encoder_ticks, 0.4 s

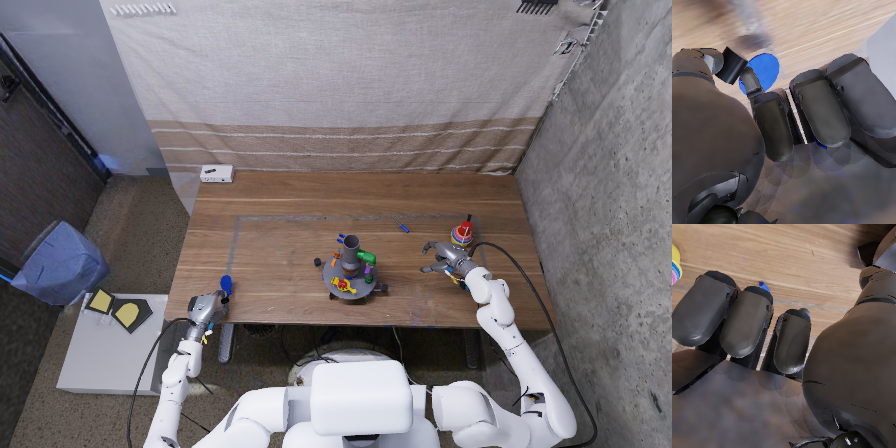R joints -76 -55 18 -130 -11 -21 38, 491 -257 210, 8 44 -89, -96 29 5, 58, tips -56 -131 234, -55 -198 235, -22 -142 136, 2 -144 130, 17 -149 127. L joints 100 53 -18 -92 35 -16 27, 424 470 47, 43 -13 -89, 85 38 36, 15, tips -69 158 212, -69 184 215, -40 150 120, -16 154 117, 1 158 112. Camera -108 40 1402, 54 1 -84, -1 -100 -2
1180,1420,2258,563,1921,1809,2479,58,-56,-131,234,-55,-198,235,-22,-142,136,2,-144,130,17,-149,127,3184,2653,1847,998,2446,1864,2359,15,-69,158,212,-69,184,215,-40,150,120,-16,154,117,1,158,112

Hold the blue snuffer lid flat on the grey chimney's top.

1180,1420,2258,563,1921,1809,2479,60,-56,-131,234,-55,-198,235,-22,-142,136,2,-144,130,17,-149,127,3244,2762,1774,951,2488,1874,2239,0,-69,158,212,-69,184,215,-40,150,120,-16,154,117,1,158,112
